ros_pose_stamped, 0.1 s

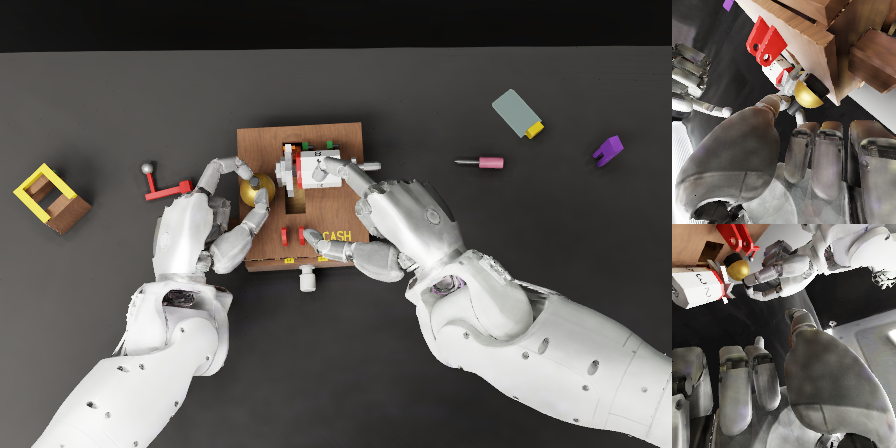R 477 -12 186, 34 80 -49, -94 26 -23, 54, tips -55 -61 198, -51 -124 197, -23 -75 100, -5 -78 94, 15 -85 83. L 538 65 104, 53 -76 -38, 84 54 7, 19, tips -40 83 194, -39 109 193, -17 77 102, 2 78 96, 21 80 84. Camera 260 -6 1026, 23 -3 -97, -11 -99 0
right_pose: {position: {x: 0.4770, y: -0.0119, z: 0.1859}, orientation: {x: -0.569, y: 0.649, z: 0.219, w: 0.455}}
right_gripper: {position: 0.0537}
right_thumb: {thumb_x: -0.0549, thumb_y: -0.0606, thumb_z: 0.1983}
right_index: {index_x: -0.0511, index_y: -0.1241, index_z: 0.1975}
right_middle: {middle_x: -0.0233, middle_y: -0.0750, middle_z: 0.0997}
right_ring: {ring_x: -0.0046, ring_y: -0.0782, ring_z: 0.0943}
right_little: {little_x: 0.0150, little_y: -0.0851, little_z: 0.0834}
left_pose: {position: {x: 0.5379, y: 0.0652, z: 0.1039}, orientation: {x: 0.413, y: 0.720, z: -0.239, w: 0.504}}
left_gripper: {position: 0.0186}
left_thumb: {thumb_x: -0.0402, thumb_y: 0.0830, thumb_z: 0.1935}
left_index: {index_x: -0.0387, index_y: 0.1089, index_z: 0.1927}
left_middle: {middle_x: -0.0170, middle_y: 0.0766, middle_z: 0.1021}
left_ring: {ring_x: 0.0019, ring_y: 0.0785, ring_z: 0.0956}
left_little: {little_x: 0.0214, little_y: 0.0802, little_z: 0.0844}

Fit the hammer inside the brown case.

right_pose: {position: {x: 0.4769, y: -0.0120, z: 0.1858}, orientation: {x: -0.569, y: 0.649, z: 0.220, w: 0.455}}
right_gripper: {position: 0.0555}
right_thumb: {thumb_x: -0.0549, thumb_y: -0.0610, thumb_z: 0.1982}
right_index: {index_x: -0.0508, index_y: -0.1233, index_z: 0.1974}
left_pose: {position: {x: 0.5338, y: 0.0701, z: 0.1126}, orientation: {x: 0.413, y: 0.719, z: -0.239, w: 0.505}}
left_gripper: {position: 0.0210}
left_thumb: {thumb_x: -0.0401, thumb_y: 0.0833, thumb_z: 0.1934}
left_index: {index_x: -0.0387, index_y: 0.1087, index_z: 0.1926}
left_middle: {middle_x: -0.0169, middle_y: 0.0765, middle_z: 0.1022}
left_little: {little_x: 0.0214, little_y: 0.0802, little_z: 0.0843}
